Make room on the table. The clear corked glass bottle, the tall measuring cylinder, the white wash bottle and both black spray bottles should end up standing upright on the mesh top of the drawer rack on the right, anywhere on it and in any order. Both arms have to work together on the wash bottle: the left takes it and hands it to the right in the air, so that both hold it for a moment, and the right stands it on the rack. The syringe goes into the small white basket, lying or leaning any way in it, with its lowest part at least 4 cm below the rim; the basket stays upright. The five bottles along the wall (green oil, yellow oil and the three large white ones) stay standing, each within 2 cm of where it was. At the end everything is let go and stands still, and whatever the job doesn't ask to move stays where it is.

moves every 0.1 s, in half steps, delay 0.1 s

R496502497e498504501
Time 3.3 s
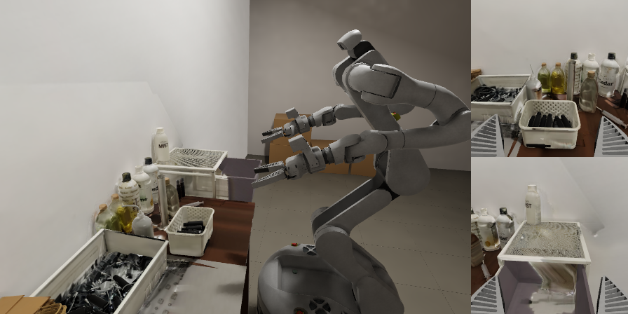C520 R534605616408538511512500599119e691555576 L515604485407536510511503599119e677551466

R489510488496498502500e495514503
R477522474492496502500e487532505
R461530457487494505500e477548508
R448536442483490507500e468562513
R435542426483486507500e457574517
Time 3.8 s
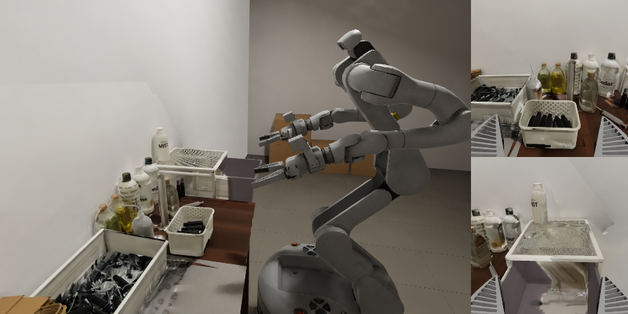C520 R528612609407536504508508599119e686563578 L515604485407536510511503599119e677551466

R420542411481484508500e445584521
R409540395481480508500e433590523
R399538382481476508500e419592526
R394532371483472507500e405592531
R390528364486470508500e394590535
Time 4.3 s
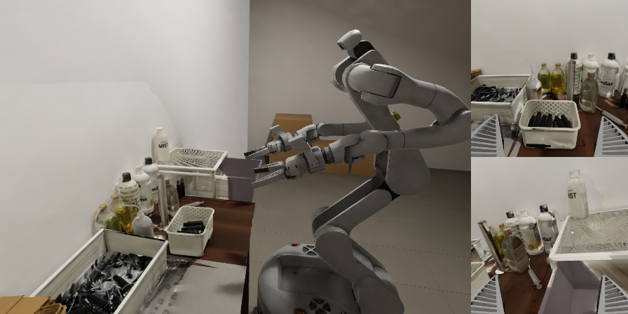C520 R507623581407531481489524596119e670582583 L515604485407536510511503599119e677551466

R390522360490468507500e381582537
R392520363496466505500e371574538
R394516371500464504500e363564540
R398516383504466503500e356550542
R402518399510468501500e353536543
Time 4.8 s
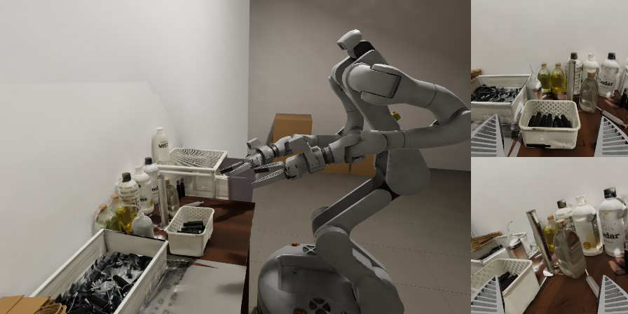C520 R483631546416527454461528588119e640598592 L515604485407536510511503599119e677551466

R405520422514470501500e354522545
R405522447517474502500e356508544
R405522472521478500500e360496544
R407518496522482499500e368484542
R408512518522486499500e378474539
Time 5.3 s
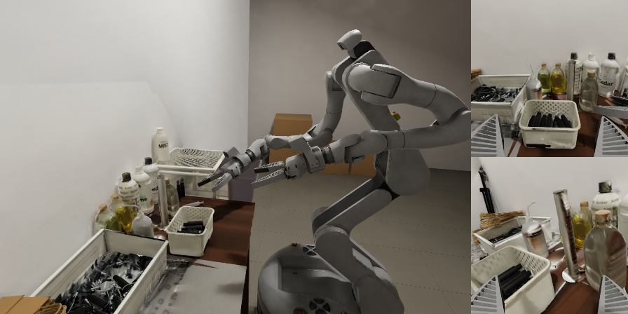C520 R462638532428536441442517580119e608600602 L515604485407536510511503599119e677551466

R410508535522490499500e388468536
R414504547522494499500e402464533
R422498554521496500500e415462528
R431494553518498499500e429464525
R444492548515500499500e445468521
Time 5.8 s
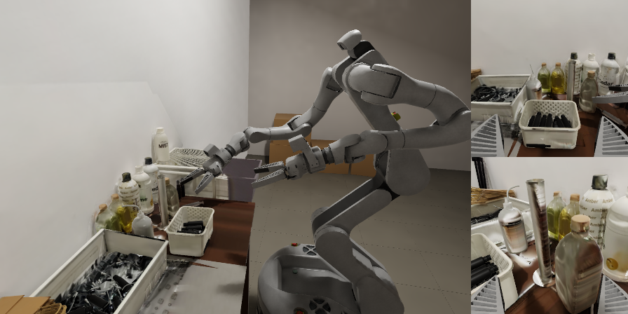C520 R444641542432548444438504578119e586593609 L515604485407536510511503599119e677551466

R457490539511500499500e460476515
R475492525e478486510
R490496510e491494505
hold
hold
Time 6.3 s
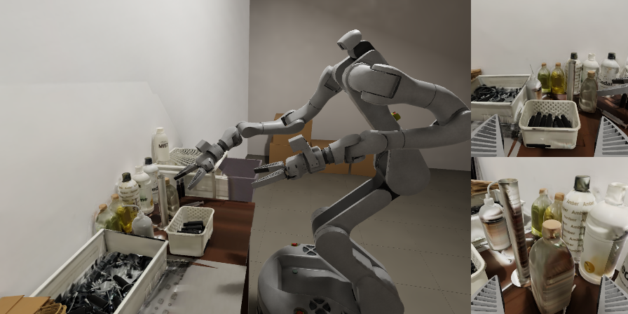C520 R438640548432551447438500579119e578589610 L515604485407536510511503599119e677551466

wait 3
R488510491
R475518484
R460522472
R452524467
R450522463
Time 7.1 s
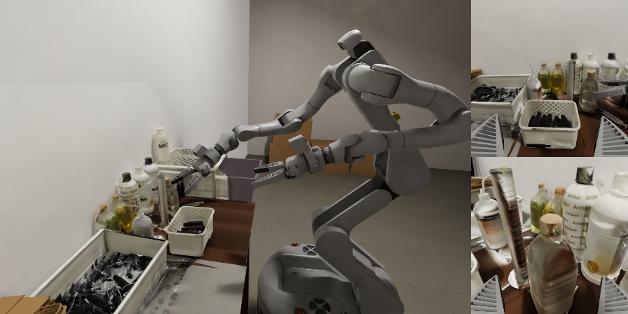C520 R432646544433552447438501579119e573586604 L515604485407536510511503599119e677551466

R453520464
R460514467
R467508472
R477502478
R484500484
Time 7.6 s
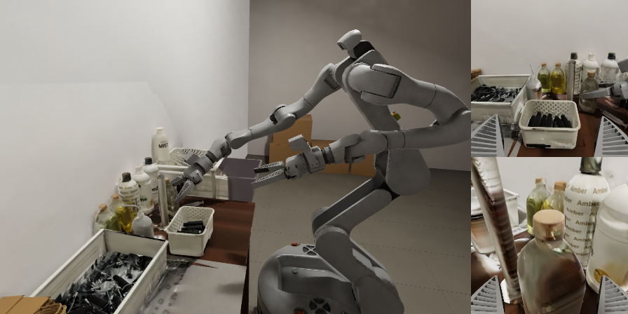C520 R424652538433551447438501579119e563578592 L515604485407536510511503599119e677551466

R492498489502500504460
R494494494502500504460
R498498496501500502466
R503506501502500499480
R503506501502500499481
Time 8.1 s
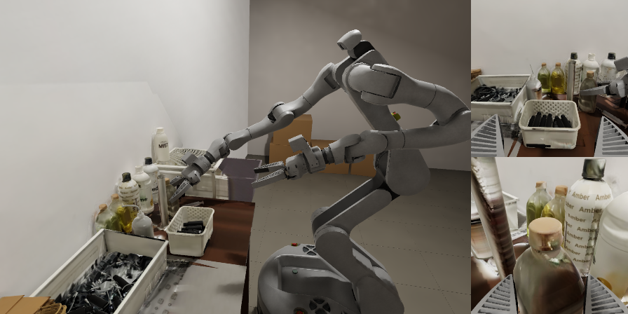C520 R423650536432550447438500579086e561575589 L515604485407536510511503599119e677551466

R503506501502500499481
R502490504
R503472505
R501442511
R499420514
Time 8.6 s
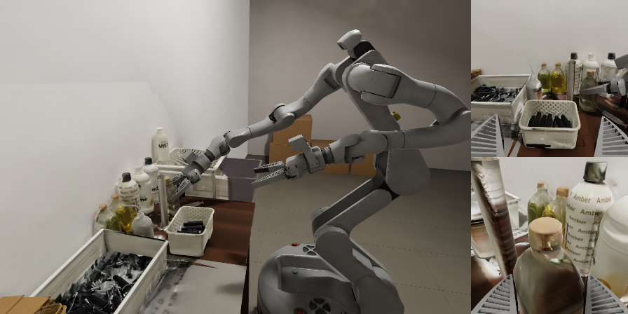C520 R423646537433552447438499578086e563578593 L515604485407536510511503599119e677551466

R499430512
R499446510
R498470505
R496482502
R497492499
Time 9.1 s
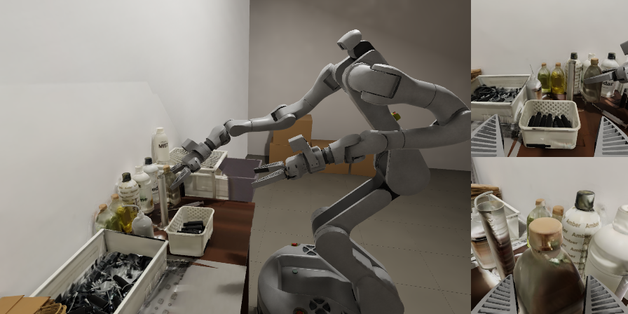C520 R424636539433552447438499579086e565580600 L515604485407536510511503599119e677551466

R497490499
R497490499
R496490497
R497494499
R497494499
R499496498
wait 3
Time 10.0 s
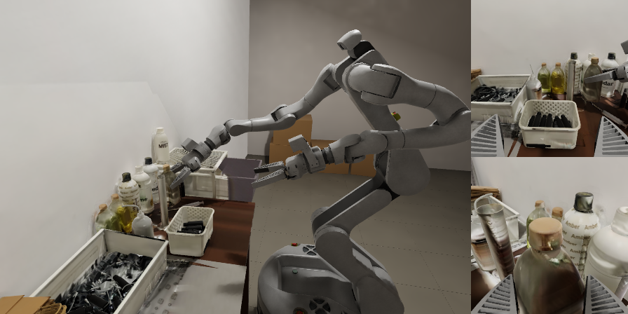C520 R424635539432551447438500579086e565581601 L515604485407536510511503599119e677551466

hold
R502486512500502500490
R504474528500506500490
R509466545500508500490
R514464551499510498490
R513462554502510499490
R515462553502510499490
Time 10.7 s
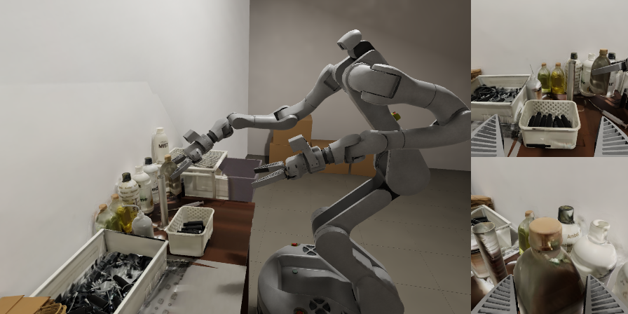C520 R425625548428550452444500583086e568583606 L515604485407536510511503599119e677551466

R513462554502510499490
R513464554502510499490
R512464555501510497490
R513466557501510497490
R510468561502510499490
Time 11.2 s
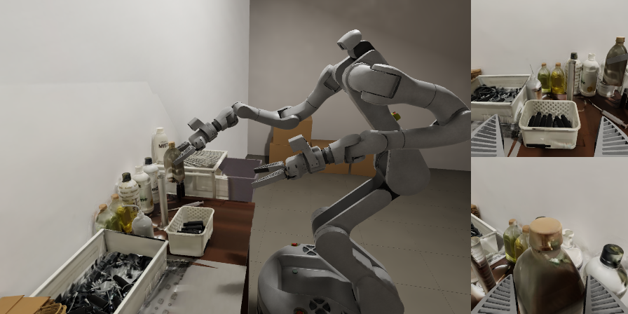C520 R427613562424550458452500588086e572584612 L515604485407536510511503599119e677551466

R510472561502510499490
R509474563502512499490
R510476565502512499490
R508482566502510499490
R507484567501510497490
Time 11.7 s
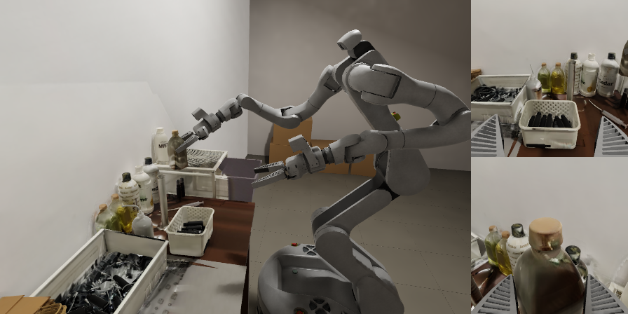C520 R428605578420550466461500592086e574584617 L515604485407536510511503599119e677551466

R506488570501512497490
R506490570502512499490
R506496570502512499490
R504498571502510499490
R502502572501510497490
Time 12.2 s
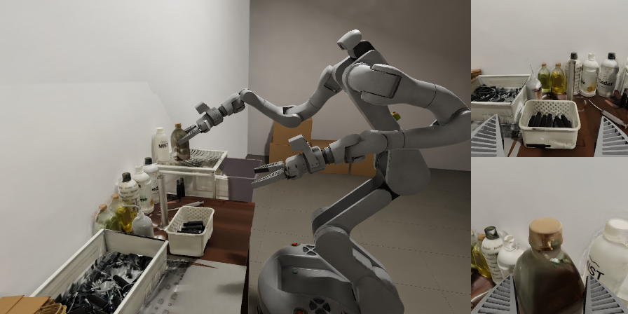C520 R429601595417550475470500596086e575584621 L515604485407536510511503599119e677551466

R502504572501510497490
R502508572499512498490
R501512572500512500490
R501514572502510499490e511494528
R499512573502510499490e509492529
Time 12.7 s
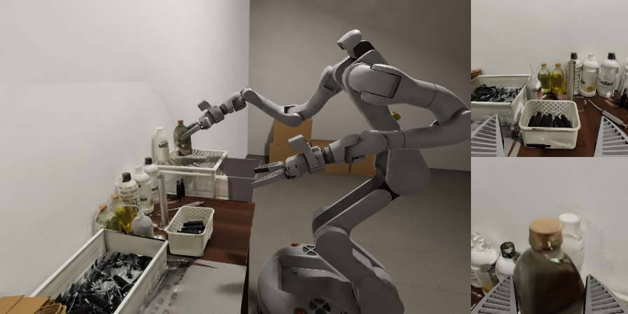C520 R429602612415550482479501598086e577584625 L515604485407536510511503599119e677551466

R497510579502512499490
R496508577500512500490
R499512573502510499490
R499512573502510499490
R498510576502510499490
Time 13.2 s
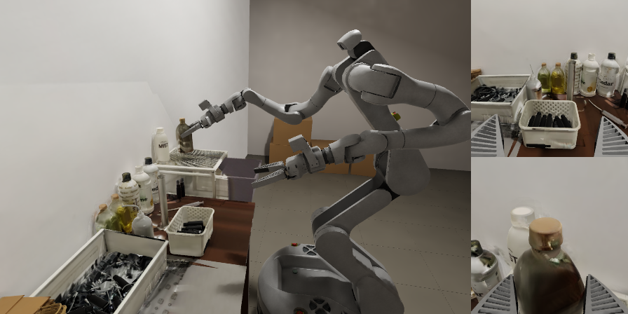C520 R428604630414550490488500599086e578582629 L515604485407536510511503599119e677551466

R498508572502510499490
R499506548500506500490
R498510538500506500490
R498518535
R498522535502504499490
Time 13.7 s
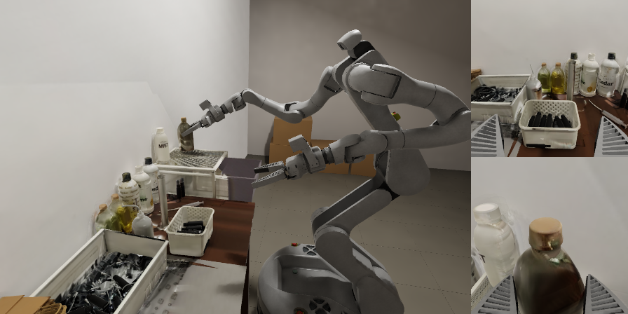C520 R427606642414551495494501600086e579581631 L515604485407536510511503599119e677551466

R500518530502504499490
R500512516
R500514509
R499516507
R502520504
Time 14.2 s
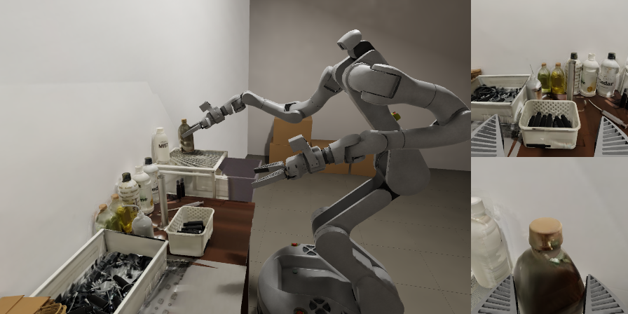C520 R427609646414550496496501600086e579581631 L515604485407536510511503599119e677551466

R503520501
R503518501
R500518500
R500518500
R502516499
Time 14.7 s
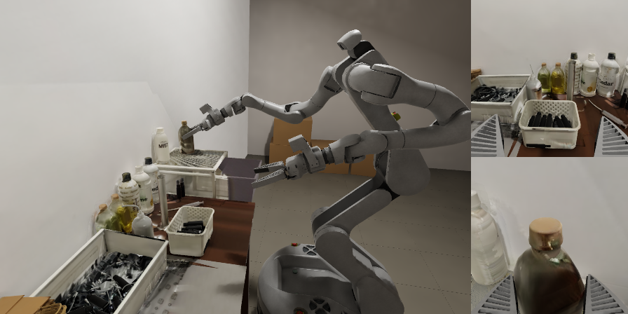C520 R427612646414550496496501600086e580582631 L515604485407536510511503599119e677551466

R502512499
R502510499
R504510498
R504510498
R504510498
R504510500
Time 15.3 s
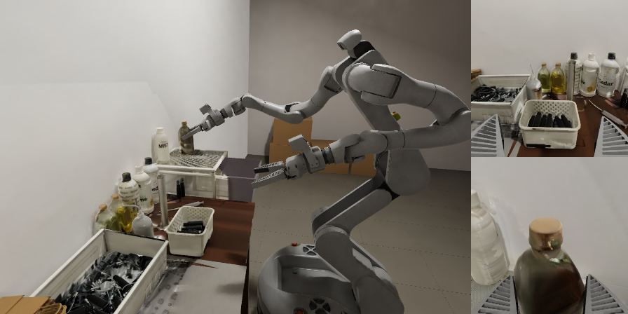C520 R427612646413550496496500600086e580582631 L515604485407536510511503599119e677551466

R503510501
R503510501
R504510500
R504510500
R504510500
R504508500
R504508500
R504508500501500497527
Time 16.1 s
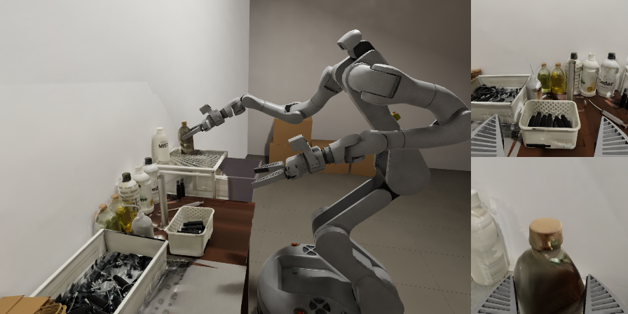C520 R427612646413550496496500600086e580582631 L515604485407536510511503599119e677551466

R503508501501500497527
R502504499500500500522
R496492502
R495490503
R496490505
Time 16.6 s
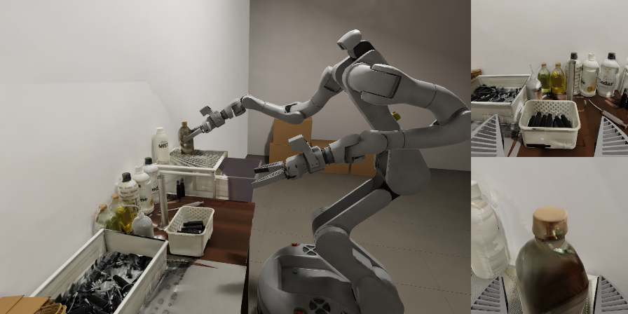C520 R428614646414551496496500600111e581583631 L515604485407536510511503599119e677551466

R497492504
R514484504
R530476502
R554478498
R564478497
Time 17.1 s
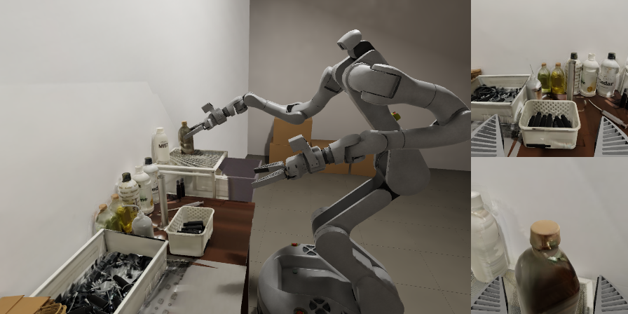C520 R432608647413550497496500600111e584583633 L515604485407536510511503599119e677551466

R569480497501500497493
R568480495501500497493
R564470492498498496486
R561458494498498496486
R541456496501500497486
